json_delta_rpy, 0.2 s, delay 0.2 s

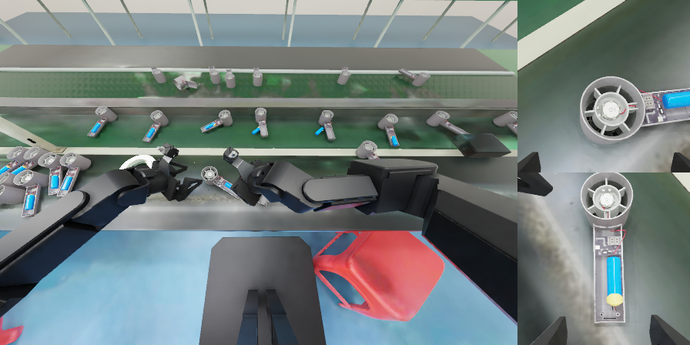R 397 76 123, 32 59 -74, 86 -51 -4, 47. L 432 230 106, 54 -46 -70, -65 -76 0, 74. Base. Camera 217 21 511, 48 -1 -88, -1 -100 1

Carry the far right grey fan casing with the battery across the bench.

{"right": {"position": {"x": -0.1, "y": 0.0, "z": 0.3}, "grip": 0.50}, "left": {"grip": 0.76}}
